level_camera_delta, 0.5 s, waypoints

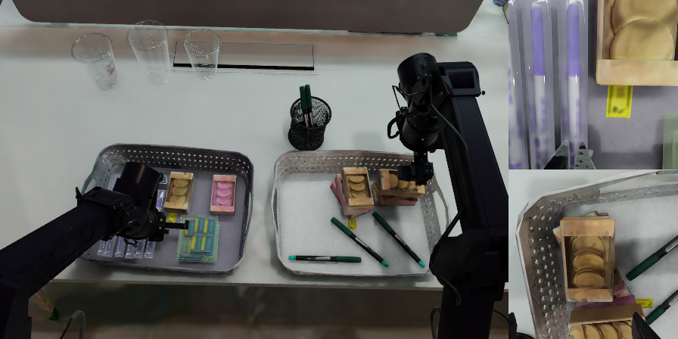R 304 723 428, 14 99 5, -11 6 -99, 72. L -199 848 334, 4 96 27, 100 -2 -8, 8. Camera 870, 1 87 49, 100 -1 0

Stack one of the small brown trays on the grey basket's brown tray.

R500498501501500501501 L497505500499498502515
